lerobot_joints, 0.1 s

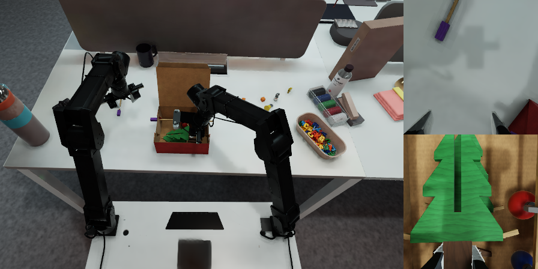R joints 38 122 100 -54 -13 -51, 344 16 62, 2 34 -94, 100 -1 2, 22. L joints -4 115 108 -70 -6 -34, 433 282 128, 20 9 -98, 51 -86 2, 48. Camera -182 -1 871, 54 -2 -84, 0 -100 3
{"right_j1.pos": 38.3, "right_j2.pos": 122.0, "right_j3.pos": 99.6, "right_j4.pos": -53.8, "right_j5.pos": -12.8, "right_j6.pos": -50.5, "right_grip.pos": 25, "left_j1.pos": -4.3, "left_j2.pos": 114.6, "left_j3.pos": 108.2, "left_j4.pos": -70.4, "left_j5.pos": -5.6, "left_j6.pos": -34.3, "left_grip.pos": 55}

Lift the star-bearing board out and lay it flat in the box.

{"right_j1.pos": 38.2, "right_j2.pos": 122.6, "right_j3.pos": 97.8, "right_j4.pos": -50.8, "right_j5.pos": -11.7, "right_j6.pos": -50.7, "right_grip.pos": 10, "left_j1.pos": -1.5, "left_j2.pos": 117.0, "left_j3.pos": 108.1, "left_j4.pos": -66.8, "left_j5.pos": -3.1, "left_j6.pos": -23.5, "left_grip.pos": 34}
